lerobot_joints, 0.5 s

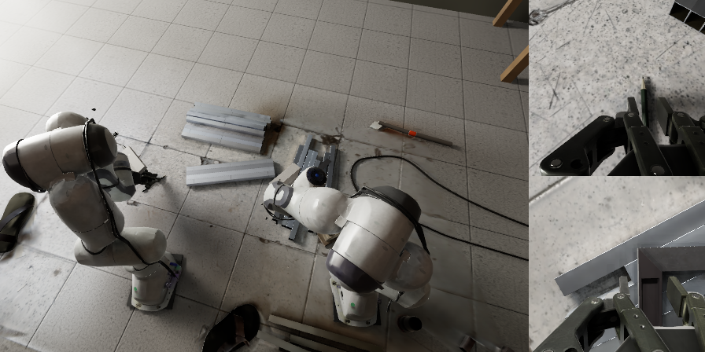R joints -47 -18 102 -159 76 164 117, 302 -127 53, 15 17 -97, 72 -69 -1, 42. L joints 6 10 18 -154 -88 144 -30, 391 484 28, 43 -41 -81, -69 -72 0, 25. Camera -194 -45 1180, 48 3 -88, 7 -100 0
{"right_j1.pos": -47.4, "right_j2.pos": -18.3, "right_j3.pos": 102.4, "right_j4.pos": -158.6, "right_j5.pos": 75.8, "right_j6.pos": 163.9, "right_j7.pos": 116.7, "right_grip.pos": 47, "left_j1.pos": 6.3, "left_j2.pos": 10.1, "left_j3.pos": 18.1, "left_j4.pos": -153.8, "left_j5.pos": -88.1, "left_j6.pos": 143.7, "left_j7.pos": -30.3, "left_grip.pos": 28}

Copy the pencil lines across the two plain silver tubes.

{"right_j1.pos": -54.4, "right_j2.pos": -19.6, "right_j3.pos": 109.5, "right_j4.pos": -157.5, "right_j5.pos": 80.2, "right_j6.pos": 164.2, "right_j7.pos": 111.3, "right_grip.pos": 48, "left_j1.pos": 6.2, "left_j2.pos": 11.1, "left_j3.pos": 17.7, "left_j4.pos": -153.4, "left_j5.pos": -88.8, "left_j6.pos": 143.7, "left_j7.pos": -30.0, "left_grip.pos": 29}
